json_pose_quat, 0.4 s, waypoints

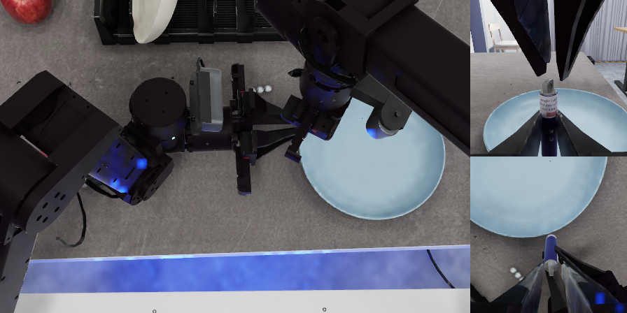R 277 -88 137, 1 0 -100, -88 48 0, 17. L 279 -79 91, 4 -100 0, -100 -4 0, 12. Camera 2 23 845, 30 -2 -95, -1 -100 2
{"right": {"position": [0.277, -0.088, 0.137], "rotation": [0.003, -0.511, 0.860, -0.001], "gripper": 0.017}, "left": {"position": [0.279, -0.079, 0.091], "rotation": [0.490, 0.509, -0.491, 0.510], "gripper": 0.012}}

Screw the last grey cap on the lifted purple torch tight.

{"right": {"position": [0.260, -0.145, 0.152], "rotation": [0.005, -0.512, 0.859, 0.002], "gripper": 0.060}, "left": {"position": [0.269, 0.008, 0.090], "rotation": [0.447, 0.556, -0.528, 0.461], "gripper": 0.000}}
